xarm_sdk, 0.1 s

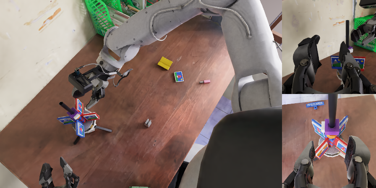R 494 -145 282, 33 81 -48, 93 -38 0, 55. L 458 59 350, 61 -74 28, -75 -65 -9, 31. Camera 229 -14 903, 12 -34 -93, -94 -34 0
right.set_servo_cartesian([493.5, -145.1, 282.1, 179.9, -61.5, 67.9])
right.set_gripper_position(387)
left.set_servo_cartesian([457.8, 58.9, 349.9, -18.1, -72.7, 148.4])
left.set_gripper_position(221)

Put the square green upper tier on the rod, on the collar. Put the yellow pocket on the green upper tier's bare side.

right.set_servo_cartesian([492.3, -149.0, 285.7, 179.7, -61.4, 68.1])
right.set_gripper_position(391)
left.set_servo_cartesian([457.5, 59.0, 349.7, -18.2, -72.7, 148.4])
left.set_gripper_position(225)
